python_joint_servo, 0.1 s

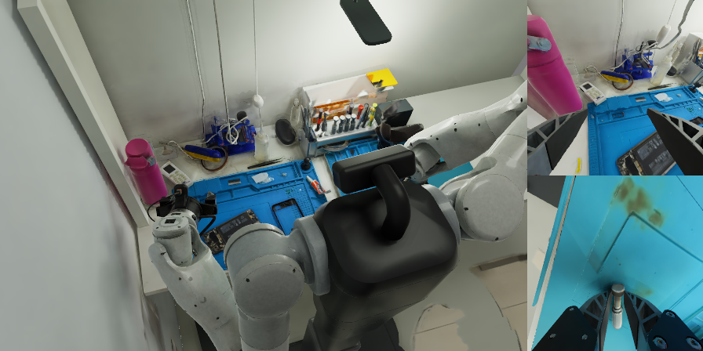R joints 29 -32 -80 -120 3 30 32, 278 -349 36, 11 -21 -97, 90 44 1, 15. L joints 114 -83 -123 -133 10 50 -55, 355 287 177, 77 -25 -58, -28 -96 5, 80. Camera -252 271 1168, 52 -15 -84, -28 -96 0
right.servo_j([0.505, -0.554, -1.390, -2.087, 0.047, 0.525, 0.565])
right.gripper.move(0.015)
left.servo_j([1.989, -1.453, -2.148, -2.321, 0.176, 0.876, -0.967])
left.gripper.move(0.080)

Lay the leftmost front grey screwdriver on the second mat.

right.servo_j([0.504, -0.548, -1.395, -2.084, 0.047, 0.510, 0.561])
right.gripper.move(0.028)
